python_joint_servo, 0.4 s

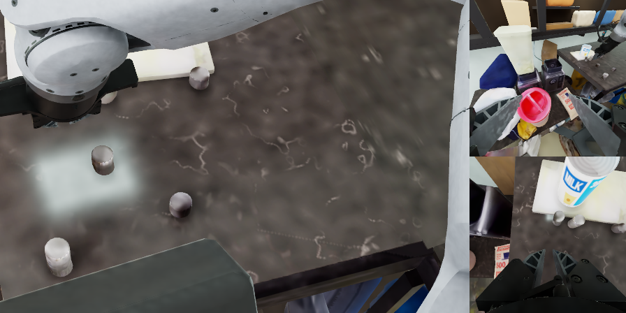R joints -158 64 140 -101 168 12 -53, 457 -78 62, 30 -3 -95, -2 -100 3, 13. L joints -2 54 5 -128 -62 25 -45, 255 393 204, 75 -33 -58, -40 -91 0, 83. Camera -3 6 692, 47 -32 -82, -38 -92 13
right.servo_j([-2.763, 1.122, 2.447, -1.763, 2.926, 0.205, -0.925])
right.gripper.move(0.013)
left.servo_j([-0.035, 0.947, 0.082, -2.235, -1.090, 0.428, -0.792])
left.gripper.move(0.083)

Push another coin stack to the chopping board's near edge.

right.servo_j([-2.858, 1.097, 2.629, -2.111, 2.932, -0.183, -1.164])
right.gripper.move(0.012)
